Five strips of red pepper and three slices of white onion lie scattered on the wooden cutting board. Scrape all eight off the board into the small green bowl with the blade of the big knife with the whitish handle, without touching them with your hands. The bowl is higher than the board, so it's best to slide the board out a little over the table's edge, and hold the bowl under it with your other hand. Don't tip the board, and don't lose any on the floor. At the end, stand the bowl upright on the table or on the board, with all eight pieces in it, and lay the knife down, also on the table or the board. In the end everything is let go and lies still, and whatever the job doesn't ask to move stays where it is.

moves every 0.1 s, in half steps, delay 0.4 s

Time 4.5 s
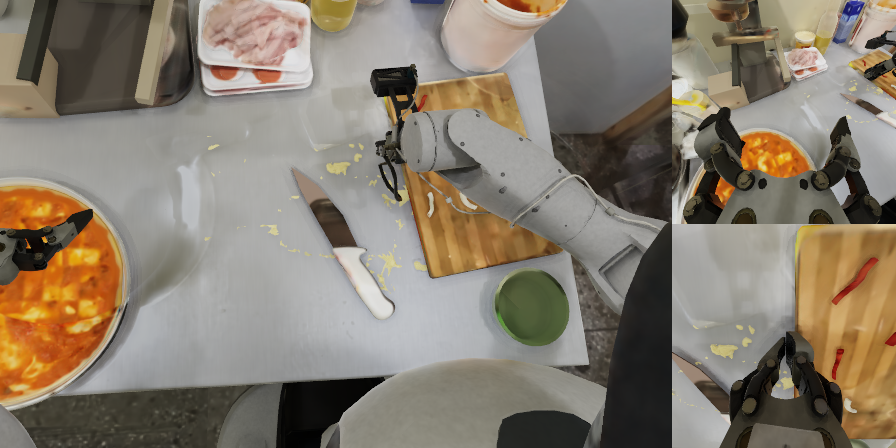C573 R552711347493593537598500517000e622654281 L432658305532531590595497468121e459672196

R553506509498512498500
R553506509500512498500
R553506509500512500500 Le487486480
R553506509498512500500 Le485484479
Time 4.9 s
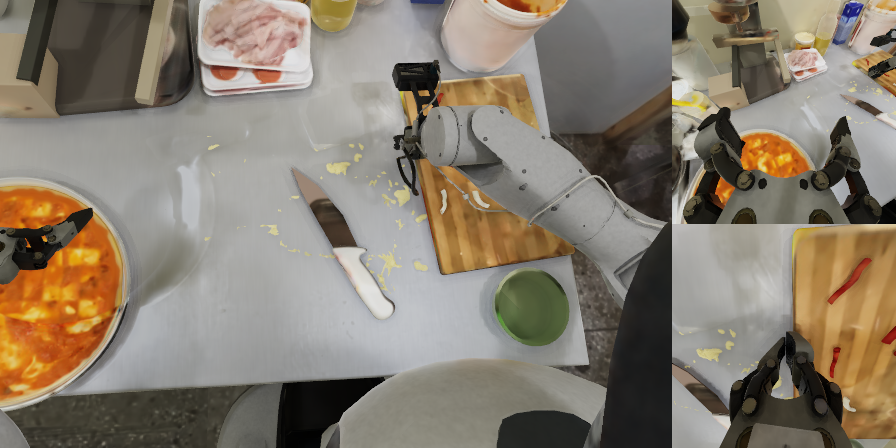C573 R561711349495593537599501512000e627654280 L432658306532530590595497468121e457671194

R555506510498514498500
R555506510498514498500
R538506505498508498500
R520506501
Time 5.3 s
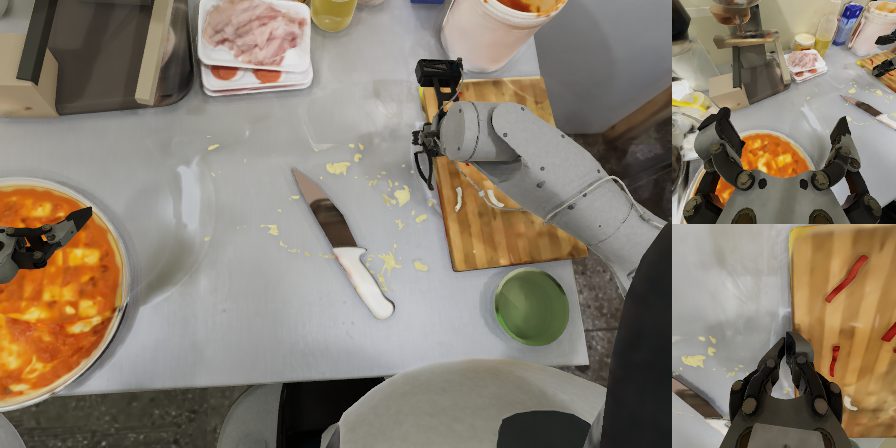C573 R569711351497593538600501505000e632654278 L432658306532530590595497468121e456670193

R495488493 L523498506485498493500
R480470488498500498500 L547500512472496487500
R470462476490488496500 L562498515468498488500
R467462466481480495500 L562498515466496488500e445464503
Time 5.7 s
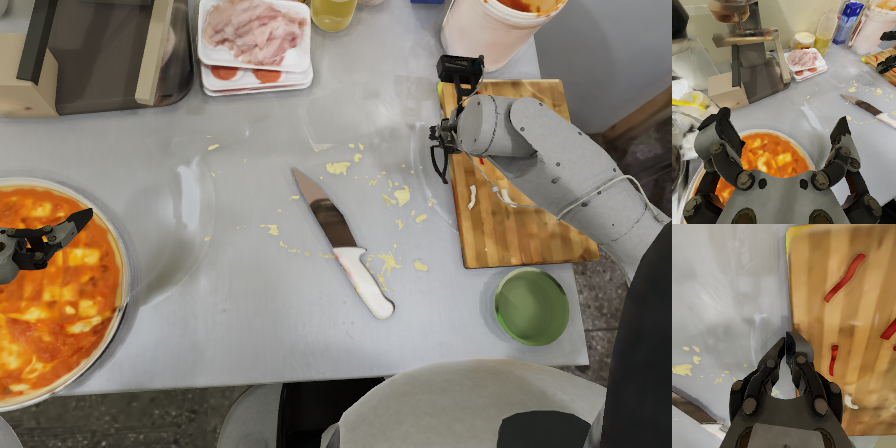C573 R575711352500593537600500500000e634653278 L432658306532530590595497468121e454668192

R472466461477478494500 L562496515466498486500e435456511
R474466463477478494500 L562500515466498488500
R475470459479478494500e491424537 L560500517466496488500
R480470464481478491500 L562494517468498486500
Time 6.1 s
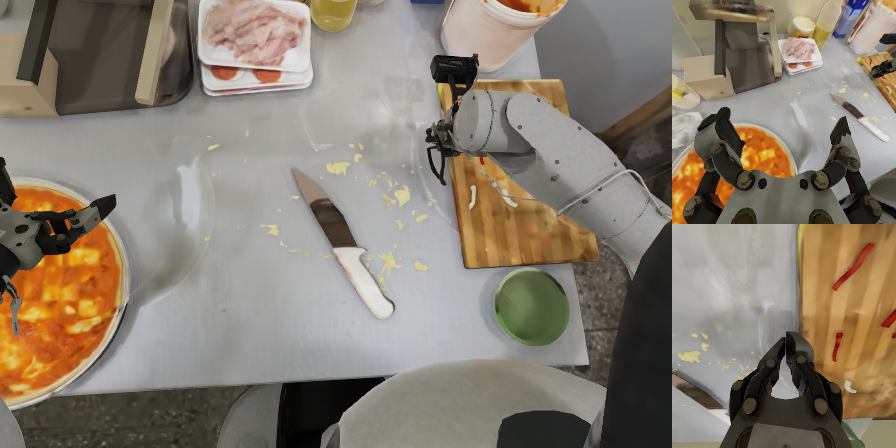C573 R571706346500596529600498506000e633648281 L442657309531547583595479476121e447664192

R478474464483480491540 L560494517468498486500e426428542
R472478461485484493540 L558494518468498486500e423414545
R471484458487486494540 L554502516466496488500
R471490458489486494540 L554498518466496488500
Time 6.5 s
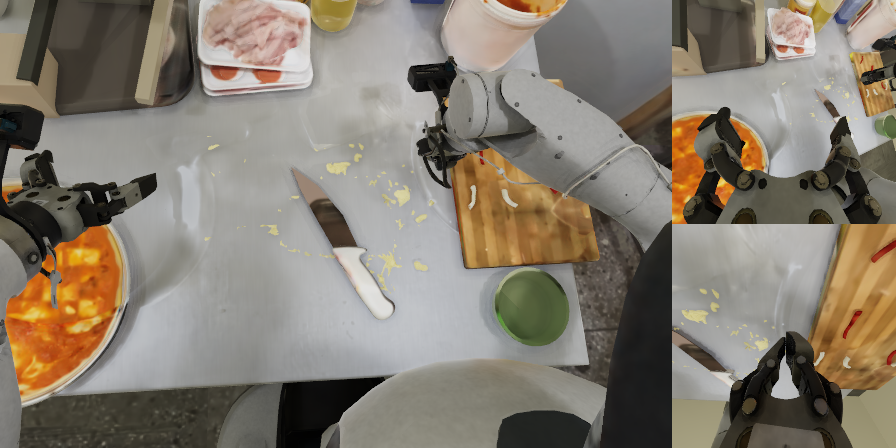C573 R565701337501599511597497522000e631637287 L454658311535563570592464487121e435655198

R469494456490488496534 L555494520468496488460
R467498456492490497521 L553494521468494488460e460404568
R466500453492492497507 L551496519468494486460e471408570
R464500451490490496500 L546498518468494488460
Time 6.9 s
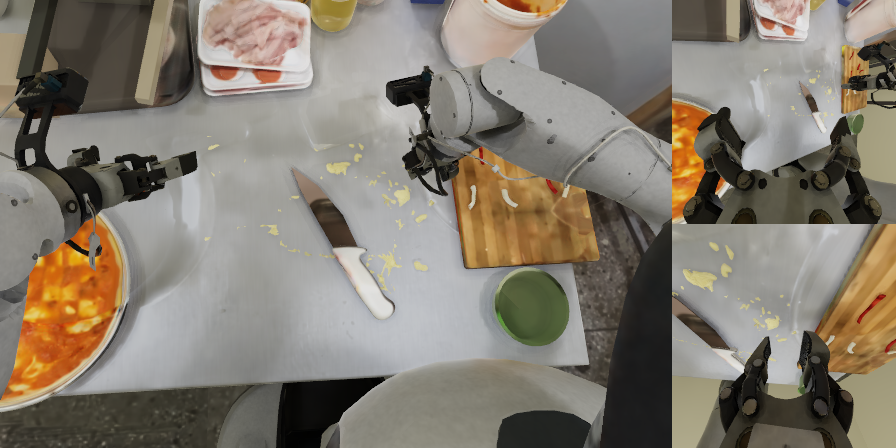C573 R560698328504600500595496532055e626628291 L467657314541574553587451501121e423640209

R466500453490490496500e468474509 L549494521468494488464
R466500453492490497500e468474509 L559488524468496486478
R469498458494492497500 L563486525470496485492
R466498453492490497500 L561488525471494483500e525500579
